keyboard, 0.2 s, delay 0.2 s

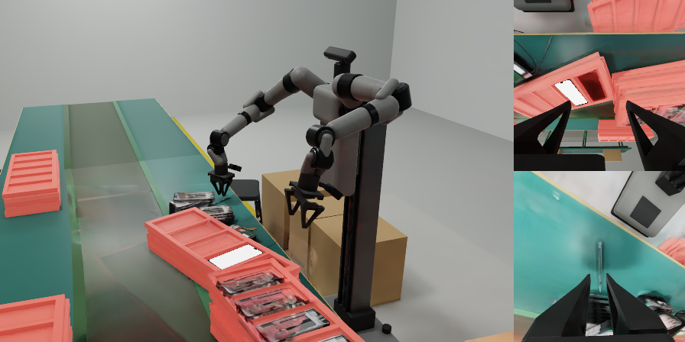R -150 820 1974, 0 100 1, 77 1 -64, 25. L 118 611 1286, -24 97 -9, 34 -1 -94, 89. Camera 860, 0 34 94, 100 0 0

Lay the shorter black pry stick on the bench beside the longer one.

R> d1 f1 w1 z2
